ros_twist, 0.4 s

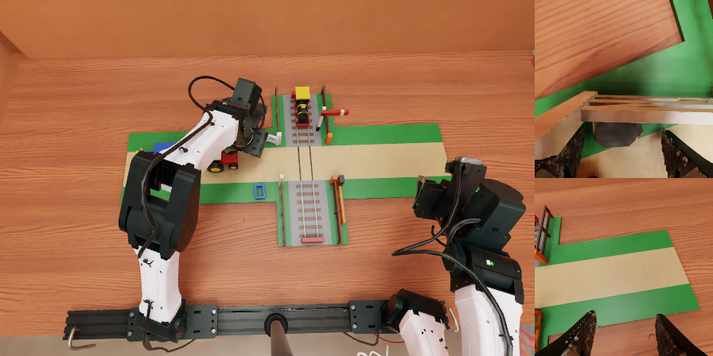R 265 -318 173, 77 -13 -63, -19 -98 -3, 43. L 442 78 23, 25 -11 -96, -37 -93 1, 63. Camera 61 35 795, 34 -1 -94, -3 -100 0

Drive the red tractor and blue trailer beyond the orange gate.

right_twist: {linear: {x: 0.020, y: 0.120, z: -0.007}, angular: {x: 0.13, y: 0.12, z: 0.08}}
right_gripper: {position: 0.043}
left_twist: {linear: {x: -0.023, y: 0.026, z: 0.055}, angular: {x: -0.01, y: 0.00, z: 0.06}}
left_gripper: {position: 0.064}
